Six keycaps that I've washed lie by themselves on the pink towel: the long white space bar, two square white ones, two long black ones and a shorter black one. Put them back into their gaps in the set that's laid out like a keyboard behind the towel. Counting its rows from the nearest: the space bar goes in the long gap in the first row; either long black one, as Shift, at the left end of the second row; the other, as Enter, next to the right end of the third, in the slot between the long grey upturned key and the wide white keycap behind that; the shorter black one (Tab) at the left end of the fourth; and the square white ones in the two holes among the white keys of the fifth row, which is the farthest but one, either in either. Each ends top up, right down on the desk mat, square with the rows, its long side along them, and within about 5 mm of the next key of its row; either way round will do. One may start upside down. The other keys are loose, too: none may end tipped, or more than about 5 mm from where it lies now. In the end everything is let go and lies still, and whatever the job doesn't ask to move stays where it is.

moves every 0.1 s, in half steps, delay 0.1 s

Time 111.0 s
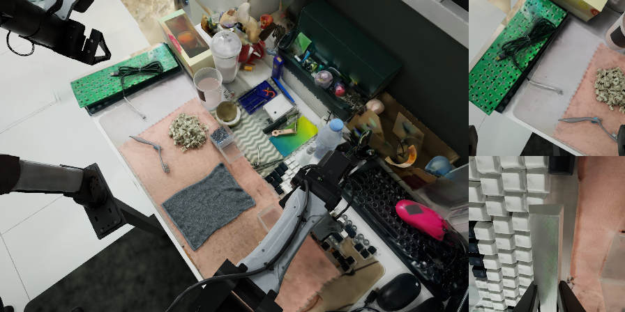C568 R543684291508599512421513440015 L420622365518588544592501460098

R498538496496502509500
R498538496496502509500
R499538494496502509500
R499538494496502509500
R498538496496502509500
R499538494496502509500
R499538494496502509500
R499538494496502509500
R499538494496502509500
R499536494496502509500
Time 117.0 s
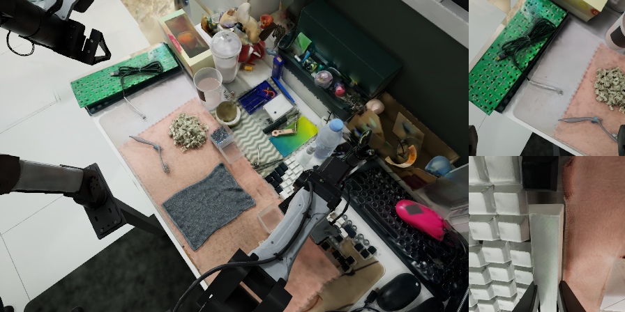C568 R542693289502600507419506442015 L420622365518588544592501460098

R504496501
R504496501
R503496499
hold
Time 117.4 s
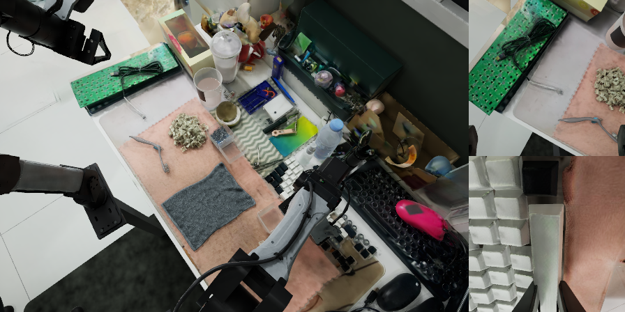C568 R543694288503600506419506442015 L420622365518588544592501460098

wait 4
R500502500500498500500
R498506499499498502500
R498506499
R498506499
R498506499
R498506499
R498506499
R498506499
R498506499
R497506501
R497504501
hold
hold
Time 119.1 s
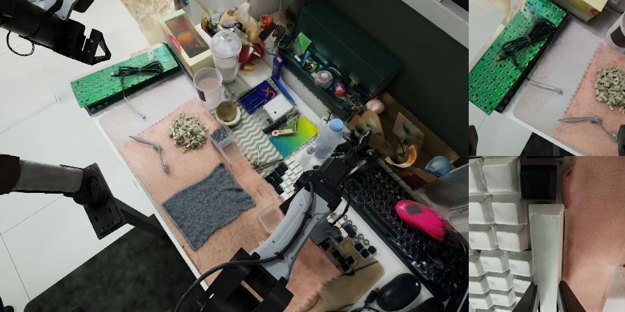C568 R543694288503600505419505442015 L420622365518588544592501460098

hold
R499500502500500500514
hold
R499500502500500500496
R499500502500500500491
